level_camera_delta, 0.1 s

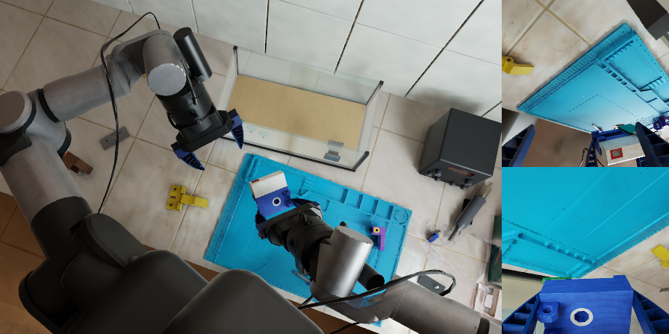R 57 946 171, -30 83 47, -92 -11 -39, 78. L -68 910 281, 32 88 -36, 87 -11 49, 93. Camera 1055, 0 96 27, 100 0 0

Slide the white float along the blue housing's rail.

R500500500500500500459 L460514521504492501499
